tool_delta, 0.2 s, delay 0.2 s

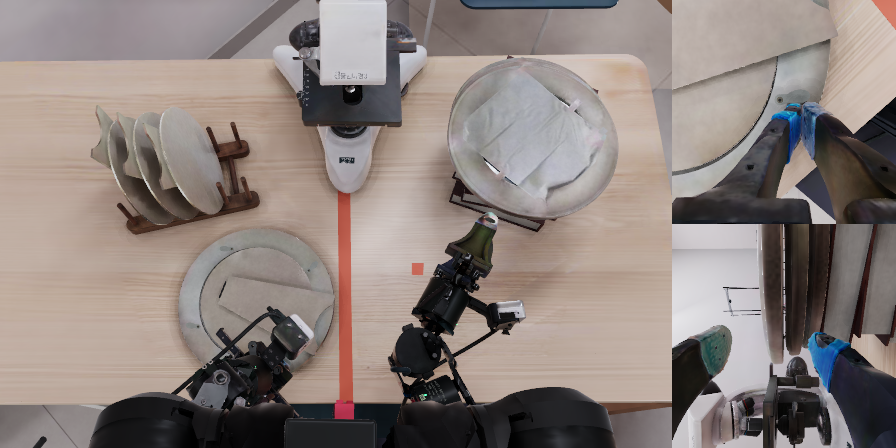R 193 834 296, 50 -1 86, 0 100 1, 51. L -92 966 127, 28 92 26, 69 -1 -72, 0. Camera 998, -1 94 34, 100 1 0

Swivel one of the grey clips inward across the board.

R500500500500500500499 L503484504500499500501
